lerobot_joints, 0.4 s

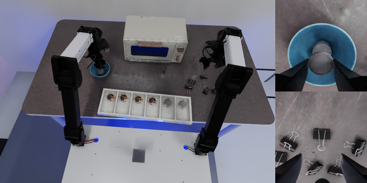R joints -10 127 123 -84 -1 -19, 432 -377 104, 1 0 -100, 16 -99 0, 58. L joints -5 122 108 -75 2 52, 415 261 88, 3 -2 -100, -84 -55 -1, 38. Camera -175 11 857, 49 2 -87, 6 -100 2
{"right_j1.pos": -9.7, "right_j2.pos": 126.6, "right_j3.pos": 123.3, "right_j4.pos": -83.9, "right_j5.pos": -0.7, "right_j6.pos": -19.5, "right_grip.pos": 66, "left_j1.pos": -5.3, "left_j2.pos": 122.2, "left_j3.pos": 108.4, "left_j4.pos": -74.8, "left_j5.pos": 1.8, "left_j6.pos": 51.6, "left_grip.pos": 43}

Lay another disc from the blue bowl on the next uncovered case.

{"right_j1.pos": -9.7, "right_j2.pos": 126.6, "right_j3.pos": 123.3, "right_j4.pos": -83.9, "right_j5.pos": -0.7, "right_j6.pos": -19.5, "right_grip.pos": 67, "left_j1.pos": -8.4, "left_j2.pos": 122.1, "left_j3.pos": 108.5, "left_j4.pos": -74.9, "left_j5.pos": 1.6, "left_j6.pos": 48.4, "left_grip.pos": 29}
